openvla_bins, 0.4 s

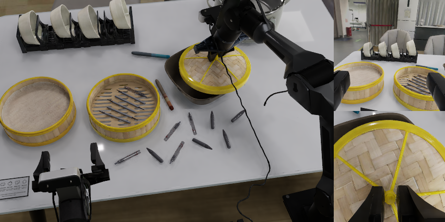R 142 -164 1144, -16 30 94, 91 -31 25, 12. L -216 96 879, -19 -80 57, 98 -15 11, 90. Camera 966, 1 -60 -80

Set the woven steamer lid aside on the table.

171 130 126 128 137 141 0 128 128 128 128 128 128 255
